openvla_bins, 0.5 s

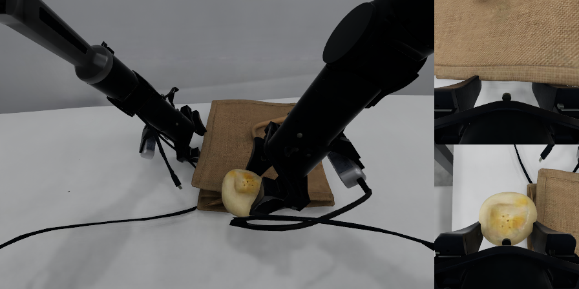R 59 69 330, -41 71 57, 1 -63 78, 62. L -41 3 559, 50 45 74, 2 85 -53, 76. Camera 393, -5 -77 -63

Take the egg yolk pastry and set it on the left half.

128 128 128 128 128 128 141 101 115 70 111 127 129 231
